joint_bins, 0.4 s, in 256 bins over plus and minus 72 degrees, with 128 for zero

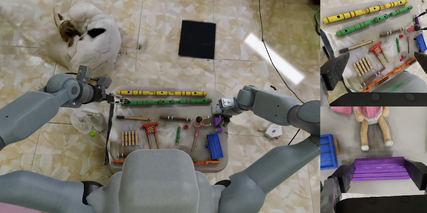R joints 60 41 -135 99 49 -1 -36, 395 -290 25, -1 28 -96, 100 4 0, 78. L joints -101 -43 141 -118 -144 40 7, 405 153 278, 18 -50 -85, -35 -84 42, 101. Camera -4 -2 1285, 35 -1 -94, -1 -100 0

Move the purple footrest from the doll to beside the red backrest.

132 127 127 129 128 127 126 171 128 128 128 128 128 128 128 255
